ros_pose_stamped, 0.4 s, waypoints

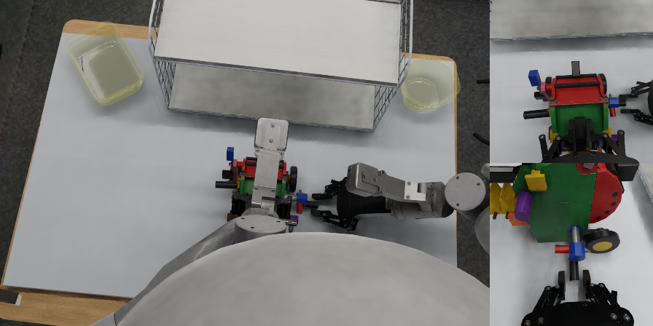R 368 -71 18, 1 83 -56, 100 2 4, 23. L 340 34 131, 52 1 -85, 2 -100 0, 14. Camera 96 34 1021, 32 4 -95, 11 -99 0
right_pose: {position: {x: 0.3681, y: -0.0713, z: 0.0185}, orientation: {x: -0.610, y: -0.637, z: -0.344, w: 0.323}}
right_gripper: {position: 0.0227}
left_pose: {position: {x: 0.3403, y: 0.0336, z: 0.1306}, orientation: {x: -0.963, y: -0.010, z: -0.270, w: 0.004}}
left_gripper: {position: 0.0138}

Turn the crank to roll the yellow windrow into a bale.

right_pose: {position: {x: 0.3687, y: -0.0639, z: 0.0156}, orientation: {x: -0.608, y: -0.638, z: -0.346, w: 0.321}}
right_gripper: {position: 0.0000}
left_pose: {position: {x: 0.3403, y: 0.0337, z: 0.1306}, orientation: {x: -0.963, y: -0.010, z: -0.270, w: 0.004}}
left_gripper: {position: 0.0000}
